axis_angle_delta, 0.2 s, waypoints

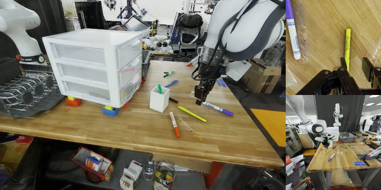R 483 97 91, 0 1 -100, -28 96 1, 32. Camera 185 532 420, 73 -40 -55, -47 -88 2

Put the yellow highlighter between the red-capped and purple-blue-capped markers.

position: 0.1 -0.1 -0.2; rotation: -0.99 -0.16 0.01 0.1; gripper: 3.2
